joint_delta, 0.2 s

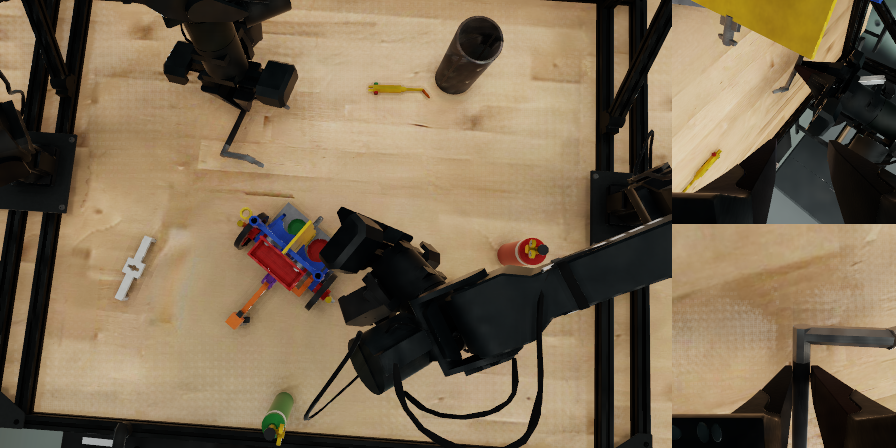R joints 29 110 72 -53 16 -47, -115 -143 45, 26 11 -96, 22 96 17, 10. L joints 30 108 78 -38 58 -48, 66 35 171, -65 -58 -49, -8 -59 80, 26. Camera 148 21 756, -12 -1 -99, -7 100 0

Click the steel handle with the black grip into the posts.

R493543561486532394490 L473510523449482607499
